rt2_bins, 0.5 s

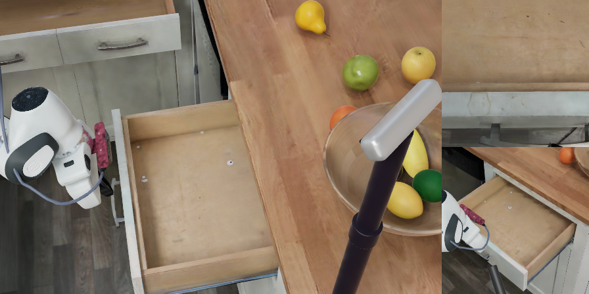R 503 9 -109, 32 -1 -95, -1 -100 0, 0. Camera 569 -903 1107, 13 63 -77, 98 -21 0

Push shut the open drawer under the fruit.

0 168 128 127 129 112 127 255
